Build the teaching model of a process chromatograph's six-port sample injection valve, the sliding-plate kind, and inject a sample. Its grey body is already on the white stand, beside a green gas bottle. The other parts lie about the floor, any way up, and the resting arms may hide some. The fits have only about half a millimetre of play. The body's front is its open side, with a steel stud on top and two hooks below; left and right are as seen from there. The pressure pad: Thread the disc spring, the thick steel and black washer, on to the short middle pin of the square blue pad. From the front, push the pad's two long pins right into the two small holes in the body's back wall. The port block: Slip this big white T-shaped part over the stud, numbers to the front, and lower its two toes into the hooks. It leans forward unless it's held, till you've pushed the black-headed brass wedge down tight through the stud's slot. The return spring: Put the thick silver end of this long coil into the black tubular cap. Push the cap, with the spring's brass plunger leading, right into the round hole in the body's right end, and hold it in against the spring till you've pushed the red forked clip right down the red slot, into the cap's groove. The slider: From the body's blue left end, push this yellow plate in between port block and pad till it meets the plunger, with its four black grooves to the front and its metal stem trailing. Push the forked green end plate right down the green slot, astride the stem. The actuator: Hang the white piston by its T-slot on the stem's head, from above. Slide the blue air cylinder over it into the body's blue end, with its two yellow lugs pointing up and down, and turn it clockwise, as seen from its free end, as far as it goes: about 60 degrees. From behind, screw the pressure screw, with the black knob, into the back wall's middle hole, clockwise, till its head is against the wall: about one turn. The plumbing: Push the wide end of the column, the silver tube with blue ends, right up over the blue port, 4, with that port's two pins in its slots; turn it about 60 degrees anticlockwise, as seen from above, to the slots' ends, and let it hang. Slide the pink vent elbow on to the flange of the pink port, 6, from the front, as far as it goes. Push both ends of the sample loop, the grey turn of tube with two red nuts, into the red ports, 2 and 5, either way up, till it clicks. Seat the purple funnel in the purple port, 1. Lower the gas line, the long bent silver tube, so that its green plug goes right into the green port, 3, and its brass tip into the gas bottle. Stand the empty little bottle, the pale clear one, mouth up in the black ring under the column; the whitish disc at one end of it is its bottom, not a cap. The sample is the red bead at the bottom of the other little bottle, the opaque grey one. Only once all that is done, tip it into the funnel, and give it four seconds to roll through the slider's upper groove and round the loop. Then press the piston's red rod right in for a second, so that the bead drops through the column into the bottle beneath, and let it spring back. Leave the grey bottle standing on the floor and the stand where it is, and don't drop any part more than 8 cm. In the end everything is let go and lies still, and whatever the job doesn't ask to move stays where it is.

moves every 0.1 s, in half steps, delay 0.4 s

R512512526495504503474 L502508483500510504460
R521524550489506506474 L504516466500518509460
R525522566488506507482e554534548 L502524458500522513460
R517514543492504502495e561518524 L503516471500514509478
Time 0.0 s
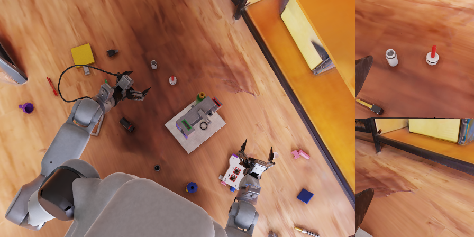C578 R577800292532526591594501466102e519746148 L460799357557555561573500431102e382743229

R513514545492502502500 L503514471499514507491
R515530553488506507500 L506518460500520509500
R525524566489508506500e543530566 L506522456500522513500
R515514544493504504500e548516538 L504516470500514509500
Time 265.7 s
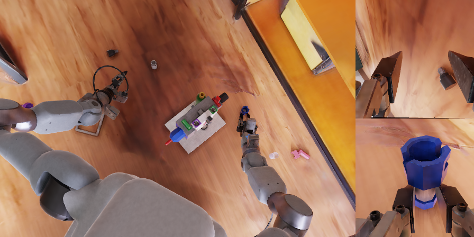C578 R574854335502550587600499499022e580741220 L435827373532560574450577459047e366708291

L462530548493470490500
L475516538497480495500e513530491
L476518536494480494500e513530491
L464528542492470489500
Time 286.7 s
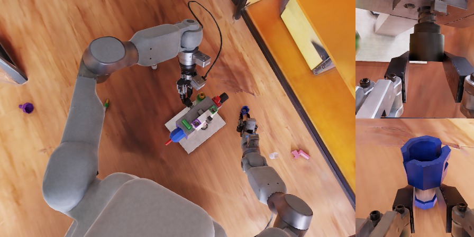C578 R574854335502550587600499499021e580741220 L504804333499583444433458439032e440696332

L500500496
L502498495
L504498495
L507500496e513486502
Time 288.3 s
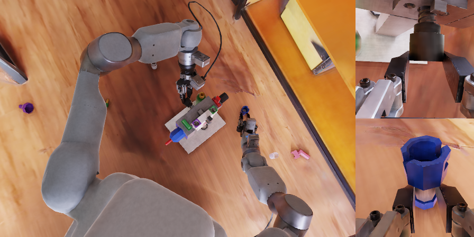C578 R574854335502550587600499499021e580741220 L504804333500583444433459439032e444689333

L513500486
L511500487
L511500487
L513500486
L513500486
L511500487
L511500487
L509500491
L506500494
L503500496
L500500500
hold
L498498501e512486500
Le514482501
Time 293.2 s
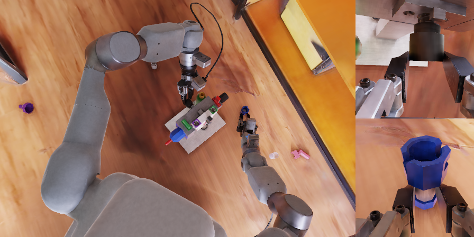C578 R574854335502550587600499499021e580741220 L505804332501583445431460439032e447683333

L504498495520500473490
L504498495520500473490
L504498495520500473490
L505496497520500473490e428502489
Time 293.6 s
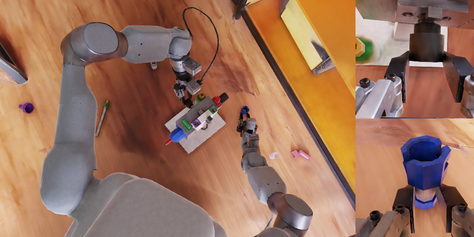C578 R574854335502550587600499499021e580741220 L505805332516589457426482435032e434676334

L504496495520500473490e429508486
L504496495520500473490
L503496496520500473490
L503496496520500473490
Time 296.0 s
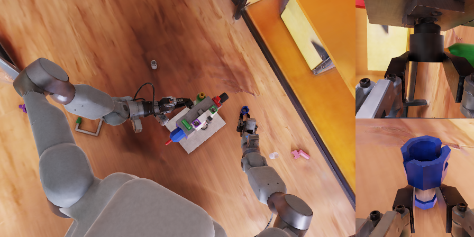C578 R574854335502550587600499499021e580741220 L508802333595521522483597481032e396705320

L500498500527502470490e530586450
L500500500517502481490e512554464
L501500502506500494490
hold
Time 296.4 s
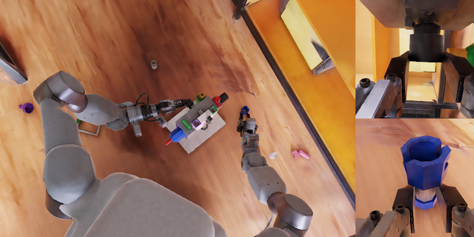C578 R574854335502550587600499499021e580741220 L508802333597496523505600498032e403719316

hold
hold
L500498500501500502517
L500500500500500500517
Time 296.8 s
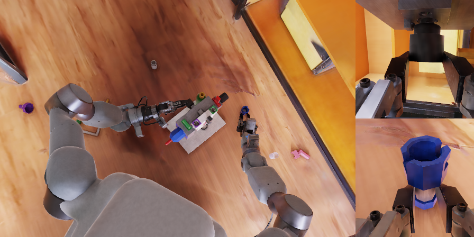C578 R574854335502550587600499499021e580741220 L508802333596483522516598507032e407729310

L500500500500500500515
L497502504502500499505
L496502502
L496502502
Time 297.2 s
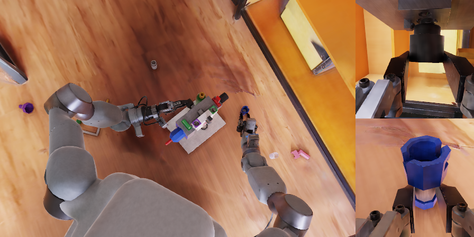C578 R574854335502550587600499499021e580741220 L508801333596483522516599507038e406729310

L495502503
L501504502498502513500
L508506498492506523500
L509496500492506523500
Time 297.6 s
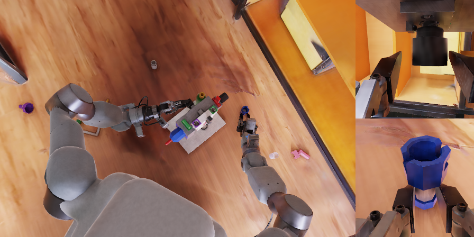C578 R574854335502550587600499499021e580741220 L509801333596482522517598507048e407728311

L505496497486504524500e457444517
L499498498479502528500e448438513
L497492504476500527500
L504490503476500527500
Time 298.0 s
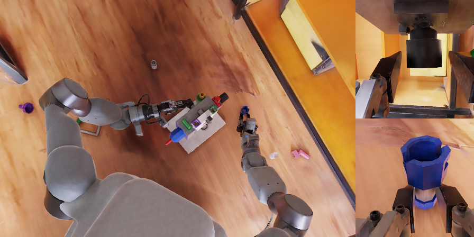C578 R574854335502550587600499499021e580741220 L510802333598494520506600503048e403723313

L502494499477500529500
L499494498477500529500
L500492500476500527500
L498494501476498527500
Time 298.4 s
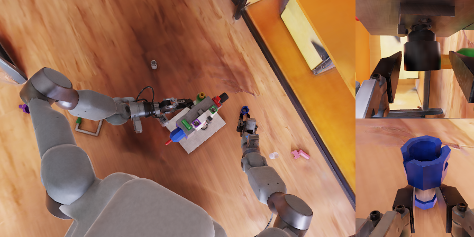C578 R574854335502550587600499499021e580741220 L510804332597517517485598488048e395710317

L499494503479498528500
L498494501479500528500
L499494503477500529500e492472502
L498494505477500529500e497478504
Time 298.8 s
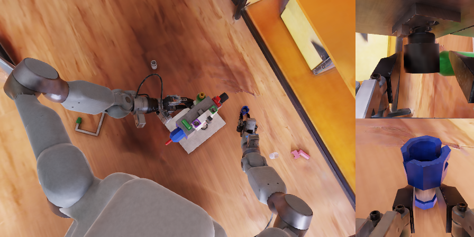C578 R574854335502550587600499499021e580741220 L510805332590541512464589471048e390699318

L502492508479500528500
L502494508479500528500
L504494507479500528500
L500498512479500528500
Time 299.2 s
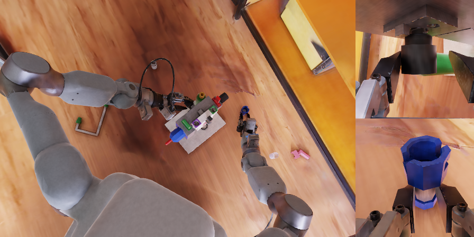C578 R574854335502550587600499499021e580741220 L509806330579562503445571456048e388692320

L499498514480498529500
L497500515480498529500
L500498513480498529500e547502520
L497500515480498529500e552506520
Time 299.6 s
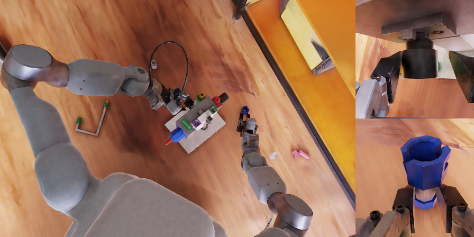C578 R574854335502550587600499499021e580741220 L509805329564576489432549446048e393689323

L501498515488498516500
L499502519
L495502512
L497502506
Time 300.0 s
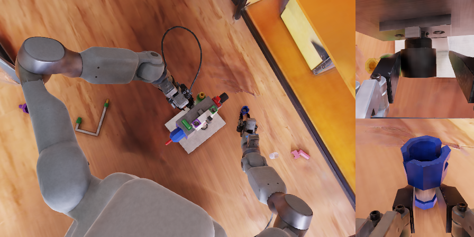C578 R574854335502550587600499499021e580741220 L508805328545586475424523440048e402687327

L497502506500498500460
L497502506500498500460
L496502505500498500464
L496502505500498500469
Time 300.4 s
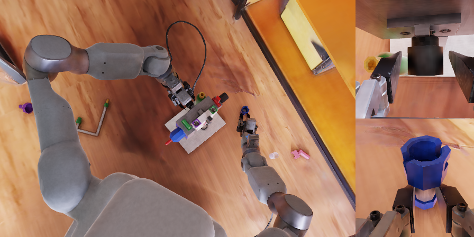C578 R574854335502550587600499499021e580741220 L508805330542587473423518439048e406687329

L497502506500498500469
L497502506500498500469
L496502505
L496502505
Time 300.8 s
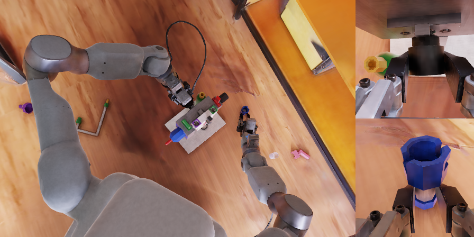C578 R574854335502550587600499499021e580741220 L508805330542587473423518439032e405687329

L496502505
L497502506
L497502506
L497502504
L496502505
L496502505
L497502504
L497502504
L496502505
L496502505
L497502504
L501502502508500486490
L506502499517502473490
L505502497522500470490
L504502498522498470490
L504500498522498470490
L504500498522498470490
L504500498522500470490
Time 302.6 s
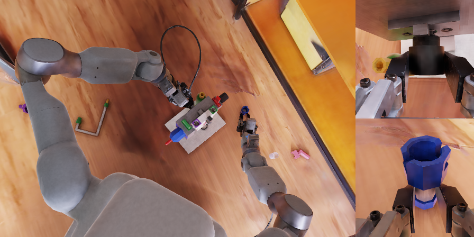C578 R574854335502550587600499499021e580741220 L509805330552583480425533442032e399688326

L504500498522500470490
L504500498522498470490e476532477
L504500498522498470490e481536478
L504500498522498470490
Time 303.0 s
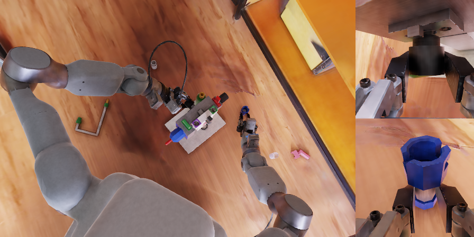C578 R574854335502550587600499499021e580741220 L510805331570571494436558450032e390691321

L504500498523500471490
L504500498523500471490
L504500498522500470490
L504500498522500470490
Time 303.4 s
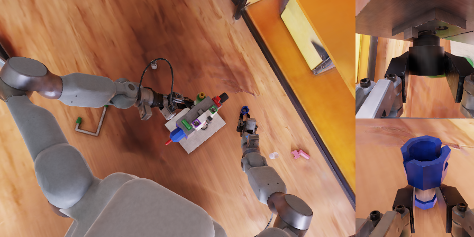C578 R574854335502550587600499499021e580741220 L510804331584554505452579462032e386697317

L504500498522500470490
L502500499522500470490
L502500499523500471490
L502500499525502470490e530568477
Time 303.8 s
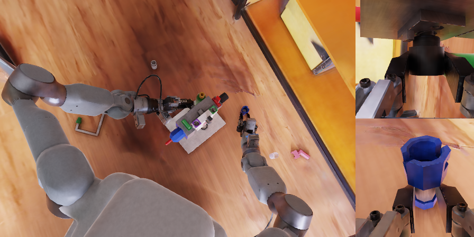C578 R574854335502550587600499499021e580741220 L511803331594532513471593478032e388704315

L502500499525502470490e535574472
L503498501524500469490
L502498499524500469490
L502500499515500482490
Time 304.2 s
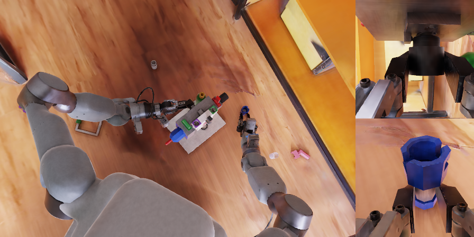C578 R574854335502550587600499499021e580741220 L511802331598509517492600495032e394716313

L502502499504500495490
hold
hold
hold
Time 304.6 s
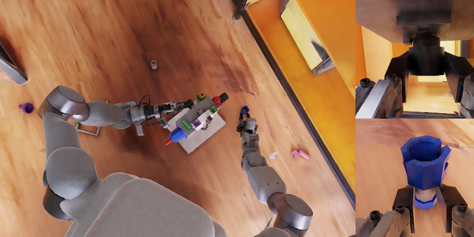C578 R574854335502550587600499499021e580741220 L511801331598486516513599511032e401729308

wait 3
L503500501500500500517
L502500499500500500517
L502500499500500500515
L496502502501500502505
L495502503
L495500503
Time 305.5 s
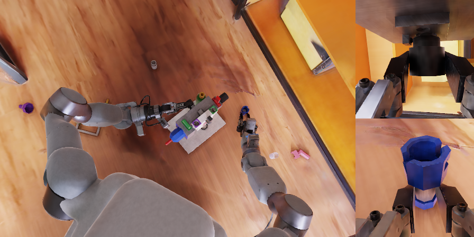C578 R574854335502550587600499499021e580741220 L511801331597484516514598512038e403731307

L493500504
L489504508491498512500
L486506512479496525500
L487498509474496528500
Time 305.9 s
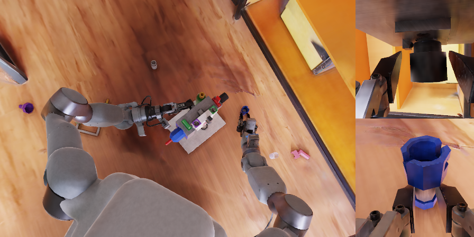C578 R574854335502550587600499499021e580741220 L512801330597484515514598512048e402730307

L497492499474498528500
L500492496476500527500
L498490496476500527500
L497494499477500529500
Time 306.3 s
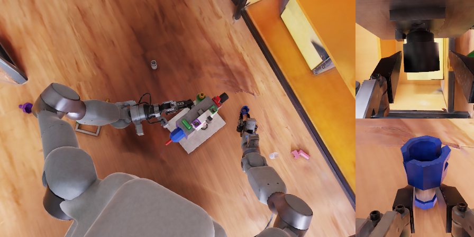C578 R574854335502550587600499499021e580741220 L511803332598498518502600502048e397724309

L499492498477500529500
L499492498476500527500e469456497
L497492499476500527500e473462496
L497492504477498529500
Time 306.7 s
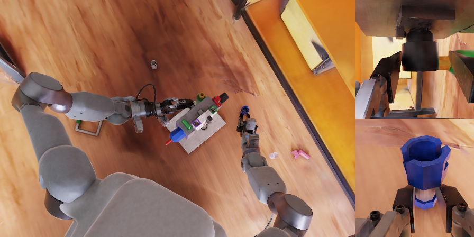C578 R574854335502550587600499499021e580741220 L510804332596523517480597484048e389711312

L500490504477500529500
L499490503478500526500
L497492506479500528500
L496494505478500530500
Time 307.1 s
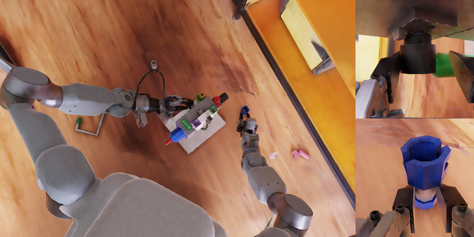C578 R574854335502550587600499499021e580741220 L510806331588546510459585467048e384703313

L501492506479500528500
L501494506479498528500
L496498509478498530500e528500519
L497496511480498529500e534504520
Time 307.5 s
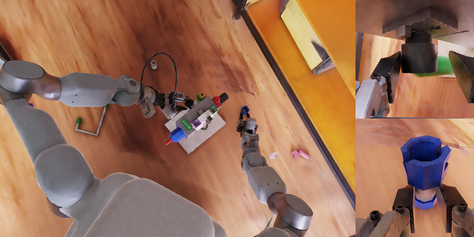C578 R574854335502550587600499499021e580741220 L509806330575566500442566453048e385697316

L498496513479498528500
L497498511477498529500
L495500516480498529500
L498500517489498517500
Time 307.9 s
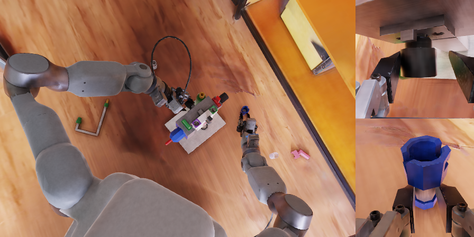C578 R574854335502550587600499499021e580741220 L509806329559580486429543444048e391696320

L498500517
L491504509
L491502505
L491502505500498500460
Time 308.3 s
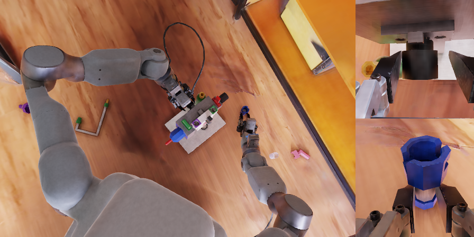C578 R574854335502550587600499499021e580741220 L509805328543586473423519439048e400696325

L493502504500498500460
L495502503500498500464
L496502502501498502469
L496502502501498502469
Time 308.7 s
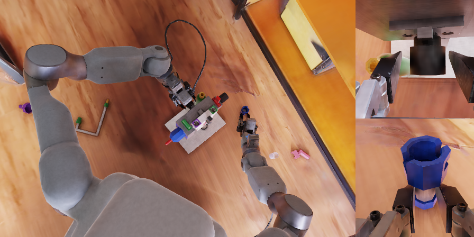C578 R574854335502550587600499499021e580741220 L509805330542587473423518439043e402696326

L496502502500500500469
L496502502
L496502502
L496502502
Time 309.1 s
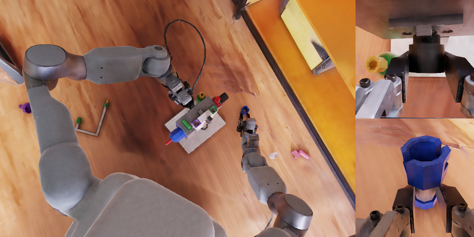C578 R574854335502550587600499499021e580741220 L509805330542587473423518438032e402696326

L496502502
L496502502
L496502502
L496502502
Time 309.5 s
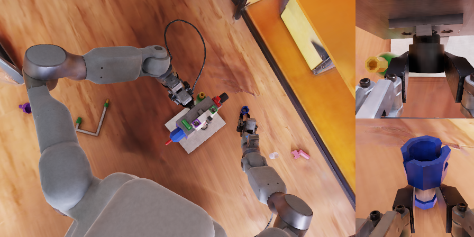C578 R574854335502550587600499499021e580741220 L509805330542587473423518439032e401696325

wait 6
L500500500510498490490
L502500499520498478490
L504500498523500471490
L504500498523500471490
L504500498523500471490
L504500498523500471490
L504498498523498471490
L504498498521498472490
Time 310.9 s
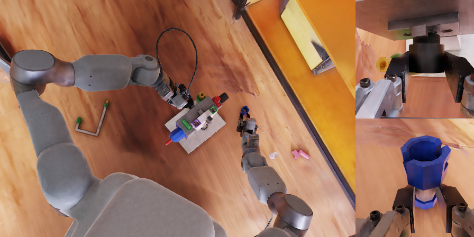C578 R574854335502550587600499499021e580741220 L509805330556581485428538442032e392696321

L504498498521500472490
L504498498521500472490
L504498498521500472490e486530478
L504498498521500472490e491534480
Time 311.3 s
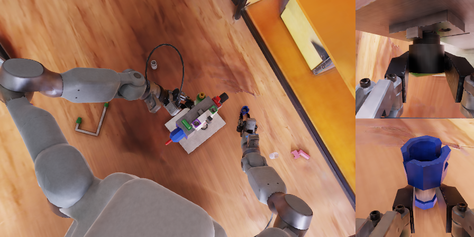C578 R574854335502550587600499499021e580741220 L510804331572569498439563451032e385697316

L504498498520498471490
L504500498520500471490
L504500498520500471490
L504498500521500472490
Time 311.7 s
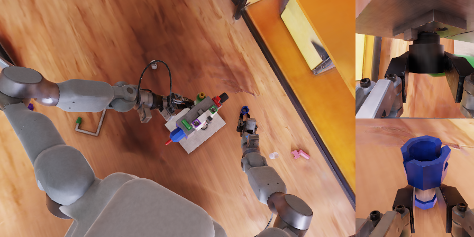C578 R574854335502550587600499499021e580741220 L510804331585552509454581464032e382702312

L504498500521500472490
L504498500522500470490
L504498500522500470490
L503498501521498472490
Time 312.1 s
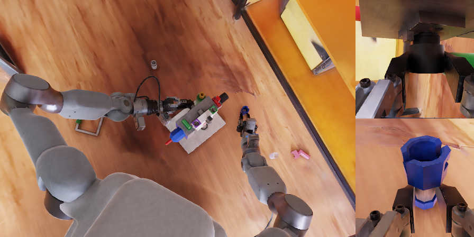C578 R574854335502550587600499499021e580741220 L511803331594530516473594479032e383709309

L502498499521498472490
L504498498522500470490
L503498501521500475490
L503498501516500480490e534552470
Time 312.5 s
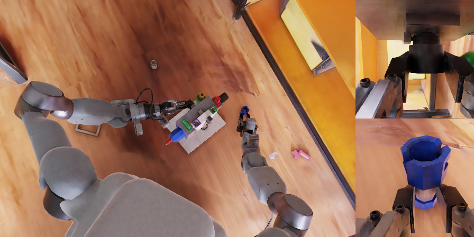C578 R574854335502550587600499499021e580741220 L511802331598507519494600495032e389720307

L504496500515500481490e533550468
L504496503513500482490
L503496501513500482490
L503496501515500481490
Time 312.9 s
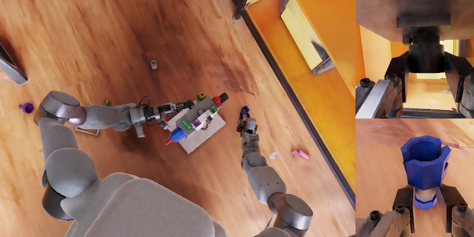C578 R574854335502550587600499499021e580741220 L511801331597486518512599510032e398732303

L504496503508498486490
L504498503e510516485
L505496502e499506489
L505496502
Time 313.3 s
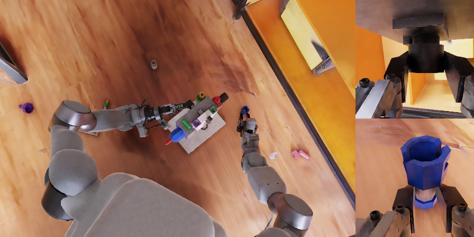C578 R574854335502550587600499499021e580741220 L510801330595472516525595520033e405740298

L505496502
L505496502
L505496502
L505496502
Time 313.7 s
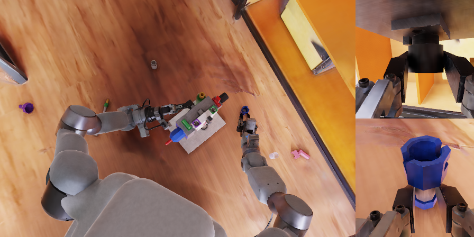C578 R574854335502550587600499499021e580741220 L510801330593468515528593523033e409744295

L505496502
L505496502
L505496502
L504498500
L504498500
L504498500
L504498500
L504498500
L504498500
L504498500
L504498500500500500514
L504498500500500500514
L503498501500500500512
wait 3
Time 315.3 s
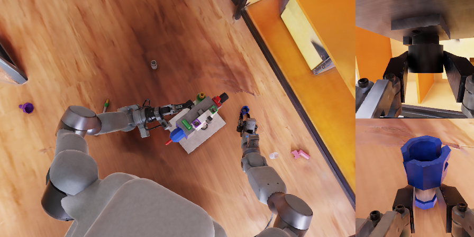C578 R574854335502550587600499499021e580741220 L511801330593468516528593523038e409744295

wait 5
L487504498497500504500
L477508495495500507500
L454512491488500516500
L441514484482500521500
L432510487481496519500e406452487
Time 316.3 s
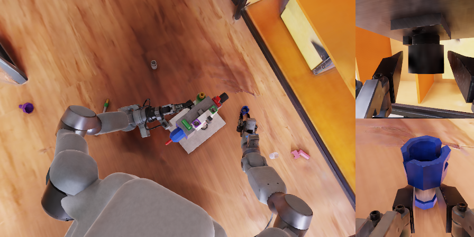C578 R574854335502550587600499499021e580741220 L511801331593468516528593522046e408743296

L435508490482492517500e417460477
L438508495485488515500
L436508499487488514528
L435512497485488515528
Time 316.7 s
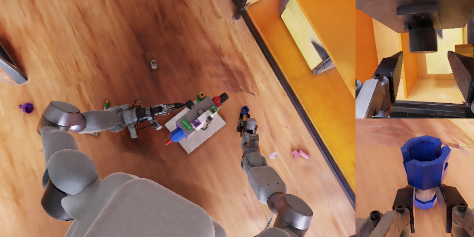C578 R574854335502550587600499499021e580741220 L500804330596482519516598515046e395735297

L429514500486488517519
L459506495491494509500
L460508494491492509500
L444514498489488513500
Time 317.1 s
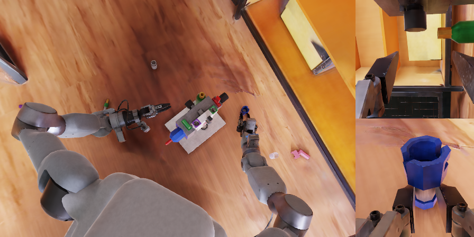C578 R574854335502550587600499499021e580741220 L487806331596496528503600505062e381727294

L425518500486488517500
L460510497491494509500
L460508494491492509500
L444514498487488514500e469462485
